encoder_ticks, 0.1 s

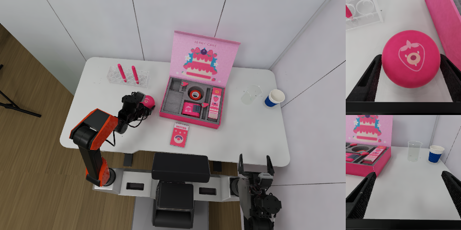R joints -1 -1 0 1 0 -4, 117 -332 149, 100 0 4, 0 -100 8, 100. L joints -22 112 -32 -45 -2 -1, 380 170 42, 77 -32 -55, -38 -92 1, 84. Camera -35 13 907, 39 1 -92, 7 -100 2
2041,2032,2045,2062,2043,2002,100,1795,3318,1680,1539,2027,2039,84

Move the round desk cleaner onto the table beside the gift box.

2041,2032,2045,2062,2043,2002,100,1796,3338,1689,1521,2026,2046,72
